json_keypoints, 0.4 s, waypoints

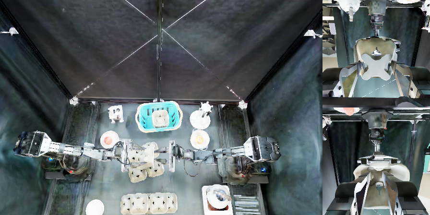R 5 18 244, 1 100 -4, -100 1 0, 23. L -2 60 258, 0 -100 3, 100 0 -1, 55. Camera -223 -3 1254, 44 -1 -90, 2 -100 2
{"right": {"points": [3.8, -102.3, 248.2, 26.2, 17.4, 243.7, -16.5, 17.8, 243.9]}, "left": {"points": [-1.4, 179.9, 254.3, 35.5, 59.9, 257.9, -39.2, 60.2, 258.9]}}

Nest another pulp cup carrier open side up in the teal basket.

{"right": {"points": [0.1, -86.4, 250.2, 21.7, 33.4, 247.7, -20.5, 33.6, 247.9]}, "left": {"points": [-1.5, 178.6, 245.2, 19.2, 58.5, 245.9, -22.4, 58.6, 246.3]}}
